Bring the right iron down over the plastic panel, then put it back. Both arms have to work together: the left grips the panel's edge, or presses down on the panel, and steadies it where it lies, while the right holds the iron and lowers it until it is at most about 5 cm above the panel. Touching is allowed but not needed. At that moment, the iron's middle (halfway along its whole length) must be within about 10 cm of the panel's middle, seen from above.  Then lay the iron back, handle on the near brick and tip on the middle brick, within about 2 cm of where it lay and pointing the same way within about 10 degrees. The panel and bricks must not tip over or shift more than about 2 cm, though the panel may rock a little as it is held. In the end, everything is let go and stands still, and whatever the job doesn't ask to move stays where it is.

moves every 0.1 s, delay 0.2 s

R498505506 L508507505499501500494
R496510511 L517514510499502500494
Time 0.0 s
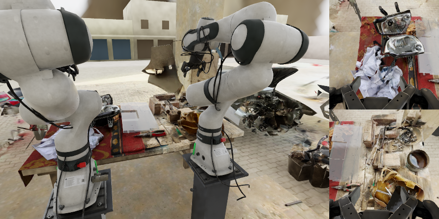C519 R540549536487589544596500529089e573497390 L367546483486587547596499530089e432498345

R493516518498500500495 L527522516498504500484
R491520523497500499495 L534526521499505500489
R490519524497500499500 L534526522499504499491
R489520527497501499500 L535527523498504499489
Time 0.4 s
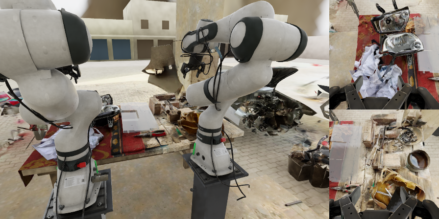C519 R539553540487590543596500529084e572493394 L374551485488588546597501525072e431497346

R488518528497501500500 L536527524498505499488
R487517529496501500500 L537528525497505499491
R490511524497501500500 L529521520498504498500
R489510525497501500493 L529522520498504498488
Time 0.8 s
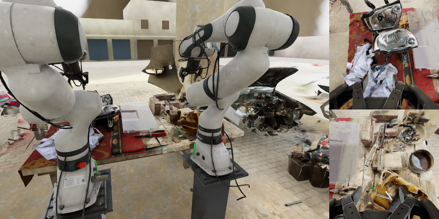C519 R537560545488591541596499529084e570487402 L382558490490589544598502519060e427494347

R489511527497501500493 L531523521498505498488
R487513529496502500495 L536526523497506499490
R489510524497502500500 L529521519497504499500
R488512526496502500500 L530523520497505499488
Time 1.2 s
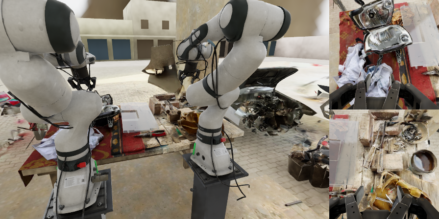C519 R534565551490592538596499529076e568480412 L391566495493590542599503512048e422488353

R488513527496501500500 L532524522497505498488
R487514529496501500500 L536526525497507498490
R488511525497501500500 L530520521497505498500
R488512526496502500492 L531521522496505498487
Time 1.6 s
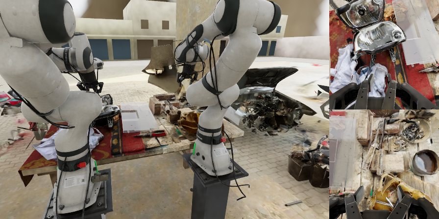C519 R533569555491593535596499528077e566475421 L398572499495592540600503505036e419483359

R487513528496502501492 L533521524496506499487
R486515530496502501494 L538524527496507499490
R488511526497502501500 L532519523497505498500
R488513527497502500500 L533521524496506498488
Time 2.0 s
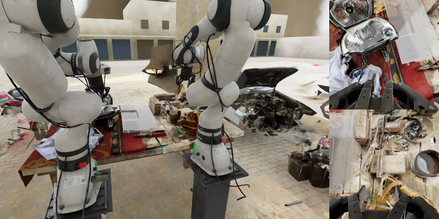C519 R530574562492595531596499528069e562472432 L407580504498593536600504496023e416477370

R487514528496502500500 L534522525496506498488
R486515530496502500500 L538525527496507498489
R488512526497502501500 L531520524497506498500
R488513527497502501494 L531523524496506498489
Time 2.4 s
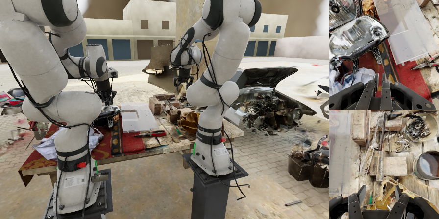C519 R529578566493596528596499527069e559470441 L414586508500594533599504490011e414473380

R488515527497502501494 L532526525496506498489
R487517529497501500495 L536529527496508499489
R489513525 L529524523497507499500
R489515525497501500500 L528527524497507499500
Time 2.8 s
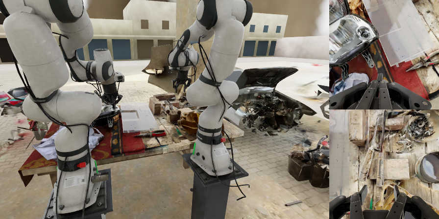C519 R526583572494597525596499527062e556469451 L422593512502595530599503483000e414470393

R489518525497502501500 L526531525497507500500
R489520527497502501500 L527535526496509500500
R490516523 L522528522497507500500
R491519522498501500493 L520532523497506500500
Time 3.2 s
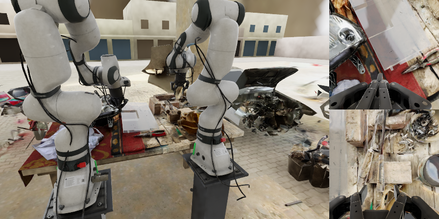C519 R524589576495597522597499526062e552470460 L430601516504596526597502476000e413470406

R491521521498500500493 L519535524498506500500
R491522521498500500495 L519538524498506500500
R492518519 L516533521498504499500
R493517517 L514531520498502499500
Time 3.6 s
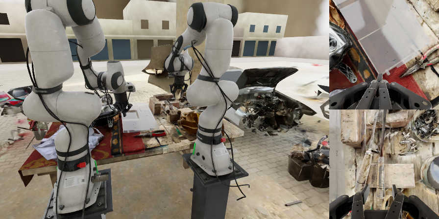C519 R523595580496598519597499525055e549472468 L434611520505597522595502469000e413472420

R494515515499500501500 L511527519499502499500
R495513513 L509523518
R495510512 L506520516
R495508512 L505517514500500500500
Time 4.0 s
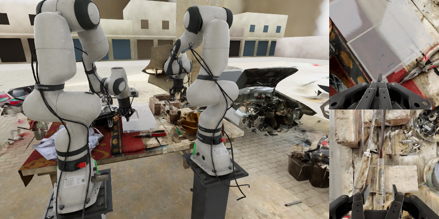C519 R522601582497598517597499524055e546473473 L438619523507598520594500465000e412475431

R495504510 L504511512
R495503509 L505508511
R495502509 L506507511
R495503509 L506508510501500500500
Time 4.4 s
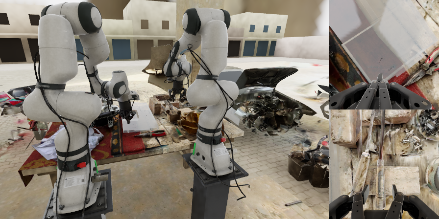C519 R522604583497599517597499524055e545475476 L438624525507598519593500464000e411477437

R495504508500499501500 L505509510
R495504508 L505510510
R495503508 L504507509
R495501508 L504505509
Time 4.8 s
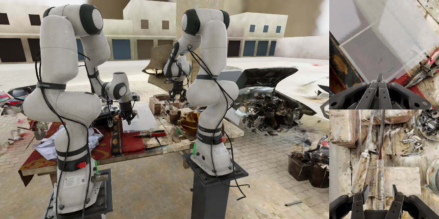C519 R522606584497599516597499524055e545475477 L439626526507598519593500463000e411478439

R495499508 L504502508
R495498507 L504500508
R495497507 L504499507
R496498506 L503499507
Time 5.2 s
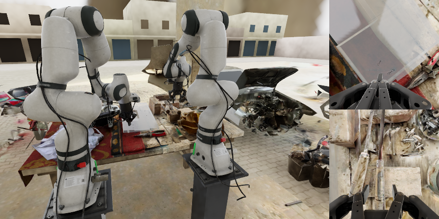C519 R522606584497599516597499524055e544475478 L439627526507598518593500463000e411479441

R497499504 L503500506
R497499504 L503500506
R497499504 L503500506
R497499504 L503500506
R497499503 L503500506
R497499503 L503500506
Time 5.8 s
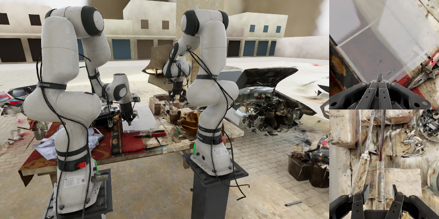C519 R521606585496599516597499524055e544476478 L439627526507598519593500463000e411479441

R498499503 L502500504
R498499503 L501500503
R498500503
R498500502
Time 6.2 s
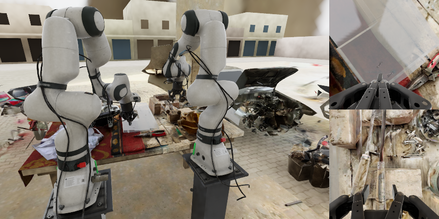C519 R521606585496599517597500525055e544476479 L440627527507598519593500464000e412479441

R499500502
R499499502
R499499502
R499499502
R499499502
R499499502
R499499502
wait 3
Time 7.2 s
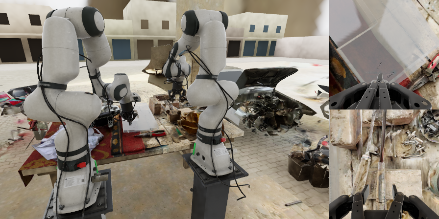C519 R521606586496598517597500525055e544476479 L440627528507598520593500464000e412480441

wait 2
R500509501 L500505500
R499517503 L500509500
R499528505 L500512499
R499534505 L500513499
R498534506 L500511500
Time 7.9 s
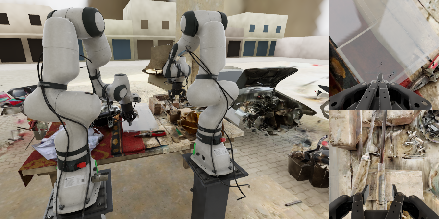C519 R521609586495598517597500525055e543477481 L439629528507598520593501464000e412480443

R498527506 L500508501
R497521506 L500509501
R497516505 L500510500
R498510504 L501509500
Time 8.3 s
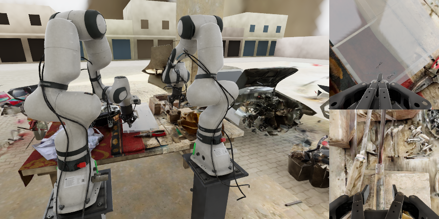C519 R521619588496599517597500525055e540480487 L439632527507598520593501464000e412482445

R498507503 L501509500
R499504502 L501509500
R499503501 L500509500
R499502501500500501460 L500510500
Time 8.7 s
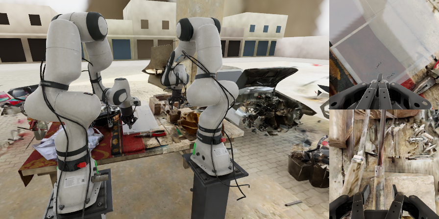C519 R520621588496599517597500525055e539482490 L439634527507598520593501464000e413483447

R499501500500500501460 L500513499
R500500500500500500460 L500514499
R500500500500500500460 L500514499
R500500500500500500469 L500514498
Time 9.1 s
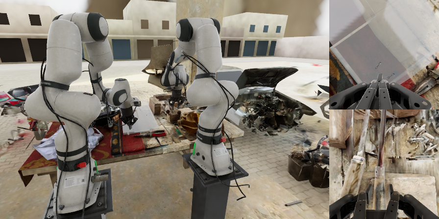C519 R520622588496599517597500525029e539482490 L440635527506598520593501464000e413483447

R500500500500500500472 L500514498
R500500500500500500472 L500514498
R500500500500500500472 L500514498
L500514498
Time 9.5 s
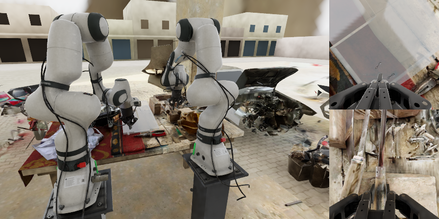C519 R520621589496598517597500525028e540481489 L440635527506598520593501464000e413483447

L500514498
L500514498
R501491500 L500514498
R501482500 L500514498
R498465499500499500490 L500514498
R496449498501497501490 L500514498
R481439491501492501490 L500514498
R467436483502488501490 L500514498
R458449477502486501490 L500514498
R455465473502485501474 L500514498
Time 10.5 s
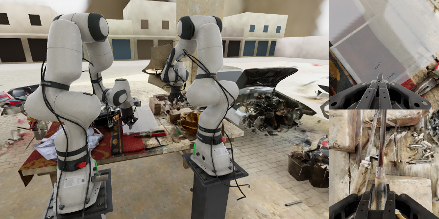C519 R513608590493598520595501532021e541479484 L440635527506598520593501464000e413483447

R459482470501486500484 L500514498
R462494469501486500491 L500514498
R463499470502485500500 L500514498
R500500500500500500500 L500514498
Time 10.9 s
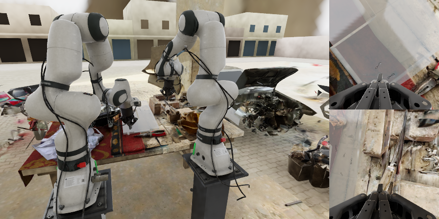C519 R497602585488597521589501545000e541476479 L440635527506598520593501464000e413483447

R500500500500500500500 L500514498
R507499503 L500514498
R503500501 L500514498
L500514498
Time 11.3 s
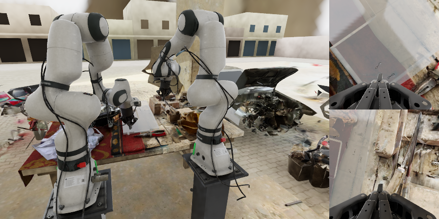C519 R495602584487597521588501547000e540476478 L440635527506598520593501464000e413483447

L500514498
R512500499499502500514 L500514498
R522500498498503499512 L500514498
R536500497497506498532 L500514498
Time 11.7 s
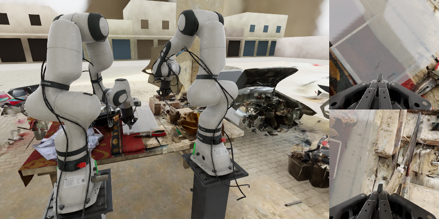C519 R496602585488597521588501547008e540476478 L440635527506598521593501464000e413483447

R546500494496508498522 L500514498
R544500491495508498521 L500514498
R541503488495508498516 L500514498
R534504486495507498506 L500514498
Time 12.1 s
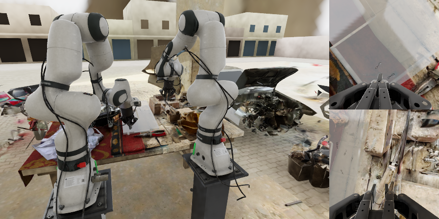C519 R507603587490597521592501540034e542476479 L440635527506598521593501464000e413483447

R529505485495506498505 L500514498
R525505485496505498500 L500514498
R521504486496505498500 L500514498
R517503487496504498500 L500514498
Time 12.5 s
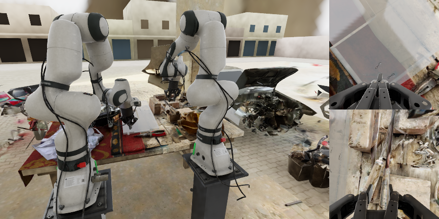C519 R513605587492598519593501536040e543476479 L440635528506598521593501464000e413483447

R513504488497504498500 L500514497
R511506489497503498500 L500514497
R509508490497503498500 L500514497
R509510491497503498500 L500514497
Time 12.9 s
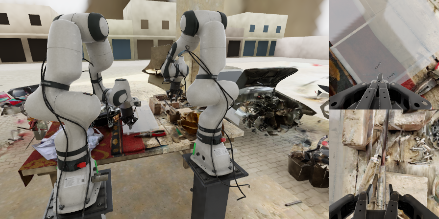C519 R516606586493598518594501534040e543476480 L440635528506598521593501464000e413483447

R509510493497503498500 L500514497
R509507494498503498500 L500514497
R508504495499503499500 L500514497
R507502496 L500514497
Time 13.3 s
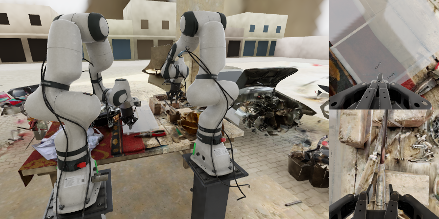C519 R517609585493598516594501533040e543477481 L440635528506598521593501464000e414483447

R506500496 L500514497
R506500496 L500514497
R506500496 L500514497
R506500496 L500514497
R505500496 L500514497
R505500496 L500514497
R505500496 L500514497
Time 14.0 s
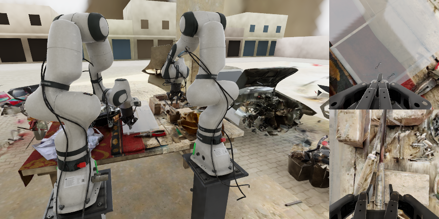C519 R517609585494598516595501532040e543477481 L440635528506598521593501464000e414483447

R505500496 L500514497
R505500496 L500514497
R504500496 L500514497
R503500496 L500514497
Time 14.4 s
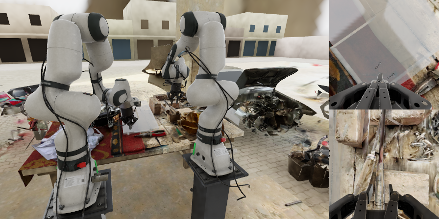C519 R518609585494599516595501531040e543477481 L440635528506598521593501464000e414483447

R501499497 L500514497
R500498498 L500514497
R500497498 L500514497
R500497498 L500514497
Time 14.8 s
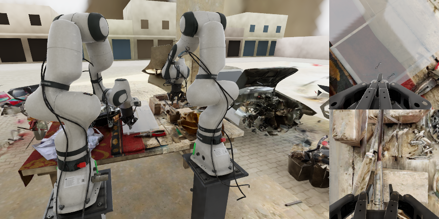C519 R518610585495599516595500531040e543477481 L440635528506598521593501464000e413483447

R500497498 L500514497
R500497499 L500514497
R500497499 L500514497
R500497499 L500514497
R500497499 L500514497
R500497499 L500514497
R500497499 L500514497
R500498499 L500514497
R499498499 L500514497
L500514497
L500514497
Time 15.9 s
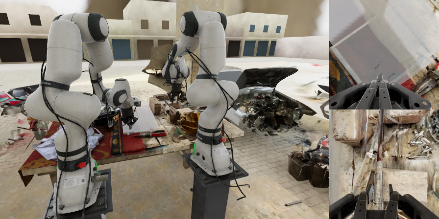C519 R518609584495599516595500531040e543476480 L440635528506598521593501464000e413483447

L500514497
L500514497
L500514497
R498510498 L500514497
R496519496 L500514497
R495526495 L500514497
R494530496 L500514497
